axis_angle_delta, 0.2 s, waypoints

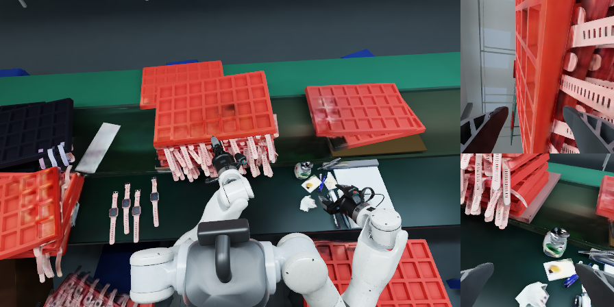R 255 -399 233, 75 31 -58, 39 -92 1, 82. L 464 20 304, 94 24 -25, -21 -17 -96, 56. Camera -105 -18 1165, 52 -2 -86, -7 -100 -2

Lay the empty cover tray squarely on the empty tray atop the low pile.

left position: 0.1 0.0 -0.2; rotation: 0.97 0.17 0.19 0.4; gripper: 5.5
